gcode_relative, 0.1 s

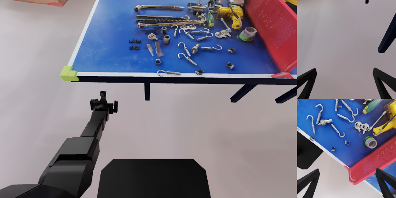R 722 -309 287, 1 0 -100, 70 -71 1, 99. L 606 282 -290, 83 11 -55, 1 -98 -18, 99. Base. Camera 219 25 407, 50 0 -87, 0 -100 0

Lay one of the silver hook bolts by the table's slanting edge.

T2 G91 G1 X0.0 Y0.0 Z0.0 A0.0 B0.0 C0.0 S99.0
M100 (base) 5.0 -0.4 0.4
